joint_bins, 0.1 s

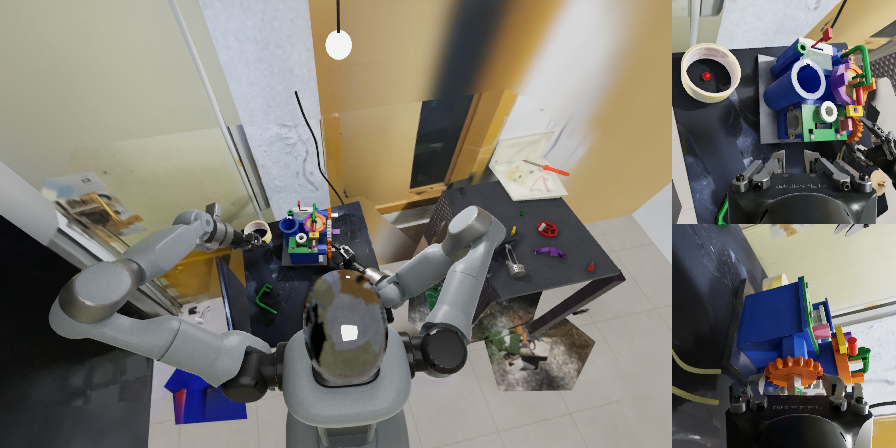R joints -152 -60 59 120 28 -24 61, 463 8 86, 74 64 -20, 29 -4 96, 68. L joints 85 46 -25 -109 -150 41 13, 436 231 195, 22 -50 -84, -10 -87 49, 24. Camera -173 16 1247, 54 -3 -84, -8 -100 -2

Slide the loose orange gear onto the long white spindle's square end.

128 128 128 128 128 128 128 129 128 128 128 128 128 128 128 63
